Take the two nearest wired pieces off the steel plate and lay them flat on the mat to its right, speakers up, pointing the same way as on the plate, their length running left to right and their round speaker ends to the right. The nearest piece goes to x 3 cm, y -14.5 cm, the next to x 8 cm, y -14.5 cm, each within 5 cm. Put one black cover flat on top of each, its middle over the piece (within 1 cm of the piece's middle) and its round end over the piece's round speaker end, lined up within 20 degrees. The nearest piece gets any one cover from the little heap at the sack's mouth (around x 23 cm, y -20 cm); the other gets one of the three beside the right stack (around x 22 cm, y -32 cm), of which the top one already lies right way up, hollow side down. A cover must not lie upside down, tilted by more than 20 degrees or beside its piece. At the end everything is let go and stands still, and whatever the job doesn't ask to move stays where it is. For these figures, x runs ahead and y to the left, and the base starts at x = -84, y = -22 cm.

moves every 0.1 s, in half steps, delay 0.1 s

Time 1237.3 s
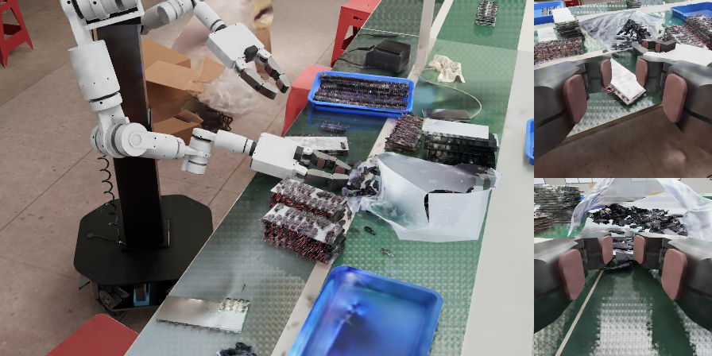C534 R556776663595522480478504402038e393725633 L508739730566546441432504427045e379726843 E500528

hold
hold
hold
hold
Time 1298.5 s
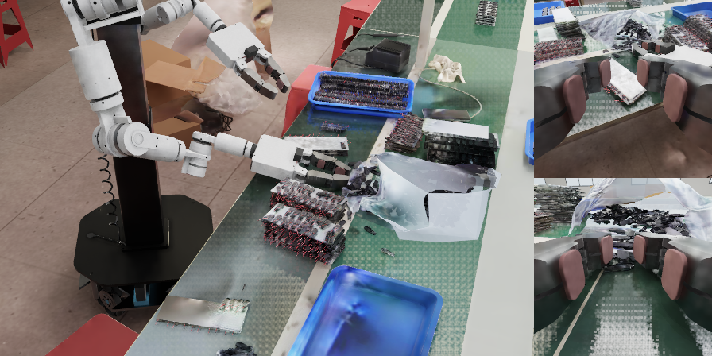C534 R556777663596520479478503402038e394726634 L508739730566546441432504427047e379726843 E500528

hold
hold
hold
hold
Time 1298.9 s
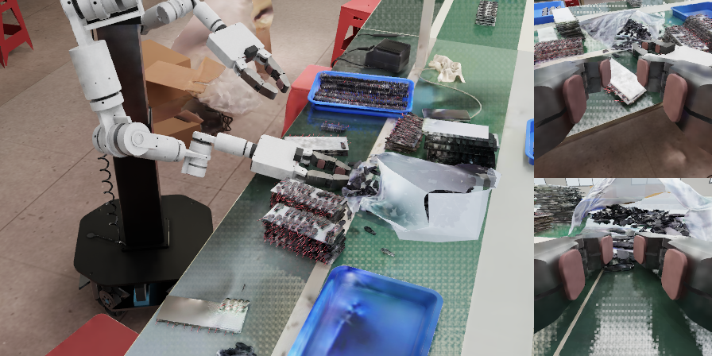C534 R556777663596520479478503402038e394726634 L508739730566546441432504427046e379726843 E500528

hold
hold
hold
hold
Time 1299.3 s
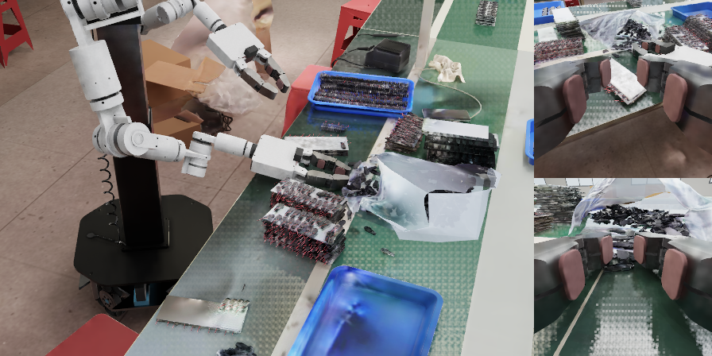C534 R556777663596520479478503402038e394726634 L508739730566546441432504427046e379726843 E500528

hold
hold
hold
hold
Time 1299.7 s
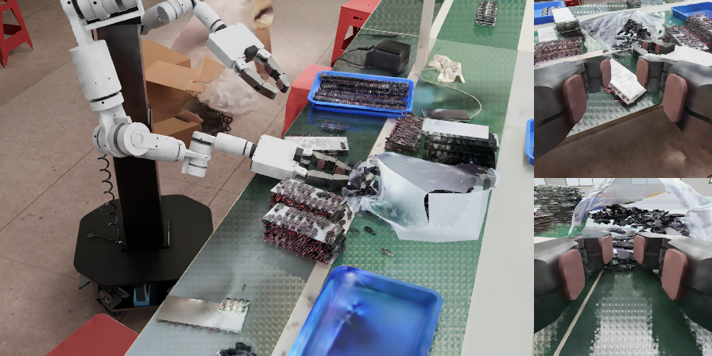C534 R556777663596520479478503402038e394726634 L508739730566546441432504427046e379726843 E500528

hold
hold
hold
hold
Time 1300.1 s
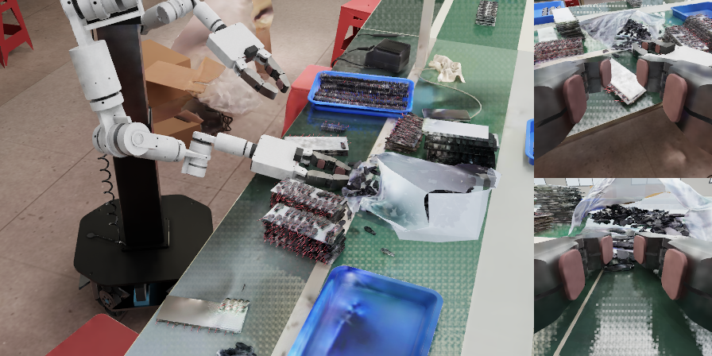C534 R556777663596520479478503402038e394726634 L508739730566546441432504427046e379726843 E500528

hold
hold
hold
hold
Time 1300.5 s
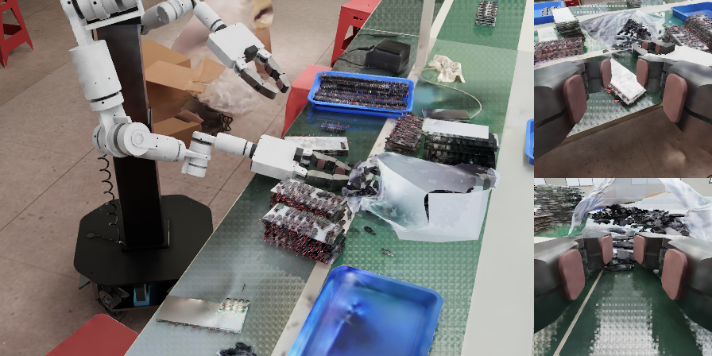C534 R556777663596520479478503402038e394726634 L508739730566546441432504427045e379726843 E500528

hold
hold
hold
hold
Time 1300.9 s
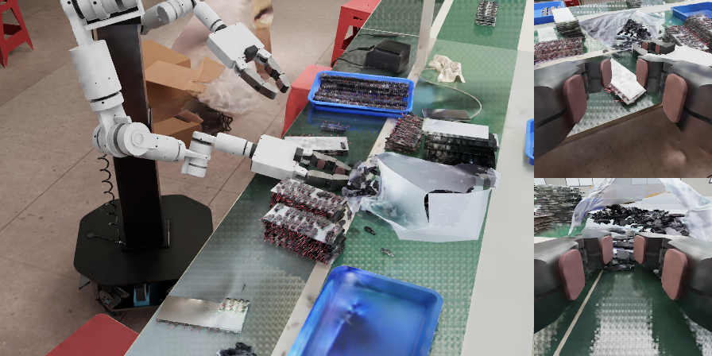C534 R556777663596520479478503402038e394726634 L508739730566546441432504427045e379726843 E500528

hold
hold
hold
hold
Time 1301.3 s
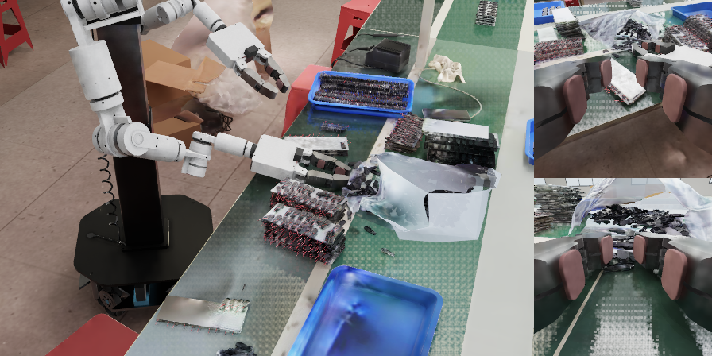C534 R556777663596520479478503402038e394726634 L508739730566546441432504427045e379726843 E500528

hold
hold
hold
hold
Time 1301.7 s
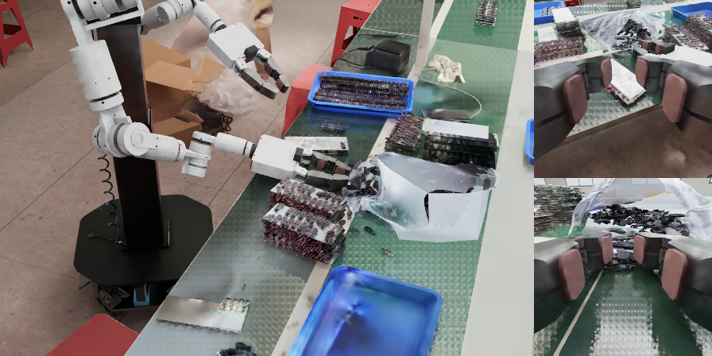C534 R556777663596520479478503402038e394726634 L508739730566546441432504427045e379726843 E500528

hold
hold
hold
hold
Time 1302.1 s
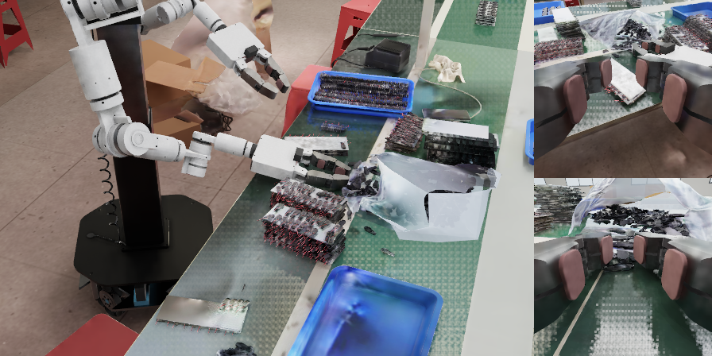C534 R556777663596520479478503402038e394726634 L508739730566546441432504427045e379726843 E500528

hold
hold
hold
hold
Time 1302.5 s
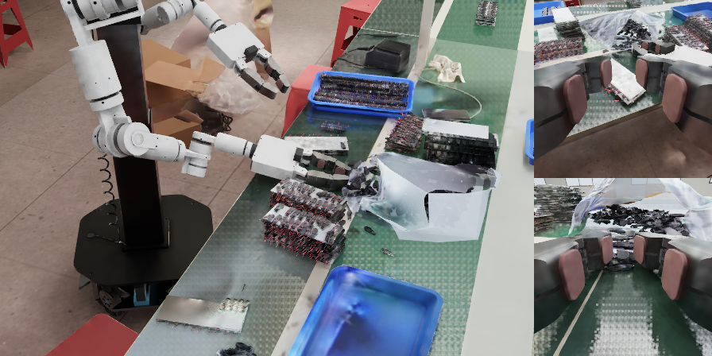C534 R556777663596520479478503402038e394726634 L508739730566546441432504427046e379726843 E500528

hold
hold
hold
hold
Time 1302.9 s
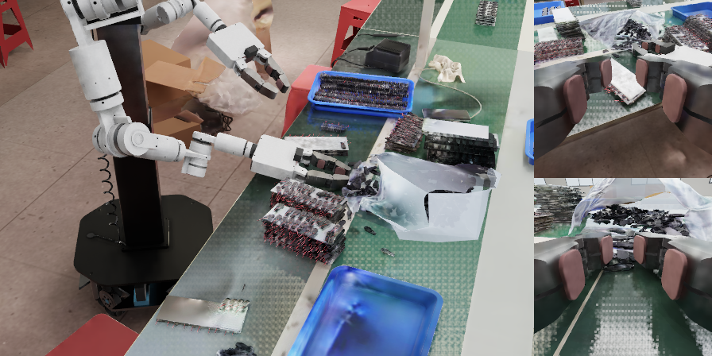C534 R556777663596520479478503402038e394726634 L508739730566546441432504427046e379726843 E500528

hold
hold
hold
hold
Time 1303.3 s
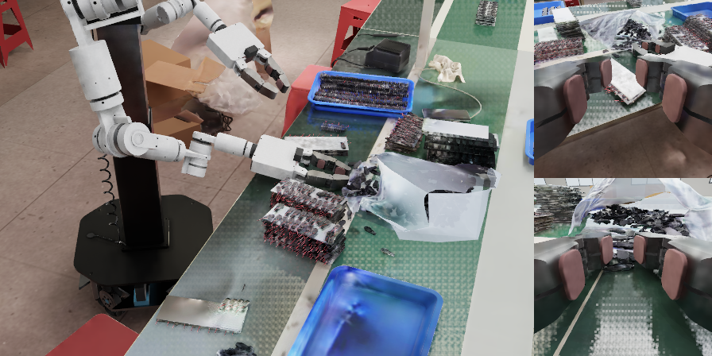C534 R556777663596520479478503402038e394726634 L508739730566546441432504427046e379726843 E500528

hold
hold
hold
hold
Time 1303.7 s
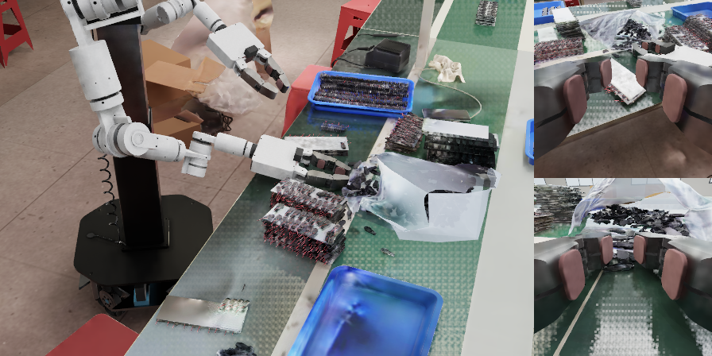C534 R556777663596520479478503402038e394726634 L508739730566546441432504427045e379726843 E500528

hold
hold
hold
hold
